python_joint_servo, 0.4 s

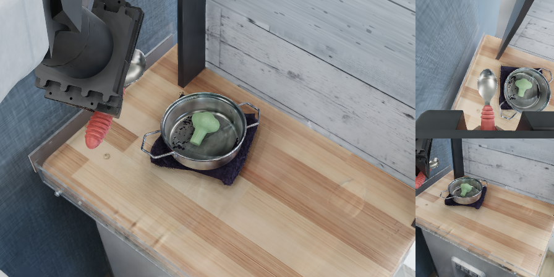R joints 36 74 55 -40 9 13, 245 157 111, 51 18 -84, 35 -94 1, 18. Camera 9 -160 588, 46 36 -81, 62 -79 0
arm.servo_j([0.629, 1.295, 0.968, -0.692, 0.159, 0.228])
arm.gripper.move(0.018)

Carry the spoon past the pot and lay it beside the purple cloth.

arm.servo_j([0.653, 1.342, 0.802, -0.459, 0.186, 0.275])
arm.gripper.move(0.012)
